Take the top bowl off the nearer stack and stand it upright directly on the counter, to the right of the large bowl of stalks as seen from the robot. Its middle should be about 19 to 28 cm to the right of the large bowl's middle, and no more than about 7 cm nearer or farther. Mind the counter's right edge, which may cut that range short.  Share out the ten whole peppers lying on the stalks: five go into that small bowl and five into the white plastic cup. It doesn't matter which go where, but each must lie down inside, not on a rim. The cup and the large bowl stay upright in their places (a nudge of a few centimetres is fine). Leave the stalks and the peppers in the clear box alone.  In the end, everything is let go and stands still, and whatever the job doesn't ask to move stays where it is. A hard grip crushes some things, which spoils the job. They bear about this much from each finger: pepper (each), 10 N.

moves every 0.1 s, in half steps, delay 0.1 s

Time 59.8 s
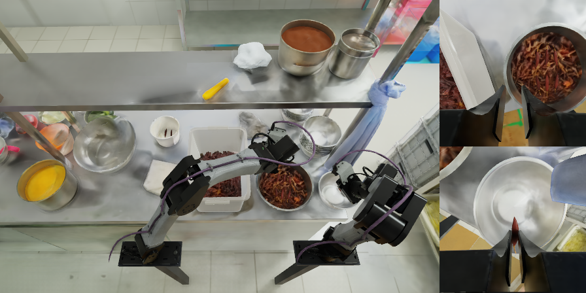C558 R615743354479582554579482559008 L546724369518579559595503467023

L554558513498508498500
L560556515499510496500
L562550515499512494500
L553530511502510492500
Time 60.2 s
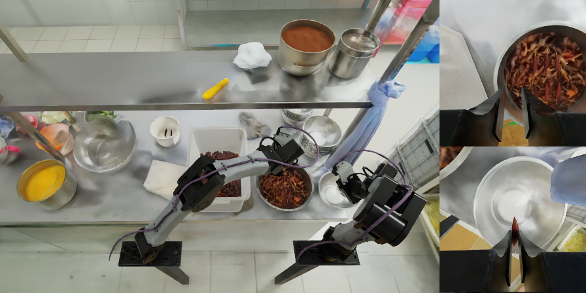C558 R616743354479582553579482559008 L552736372516581556594505466023

L547522510502510492500
L545516509502510490500
L547516512502510490500
L539518508502508492500
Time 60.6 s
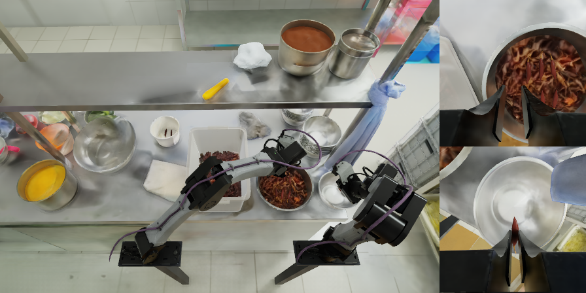C558 R616743354479582553579482559008 L556741373518582555593504463023

L535516507502508492500
L531510508504506493500
L531506508504506493500
L533504509504506493500
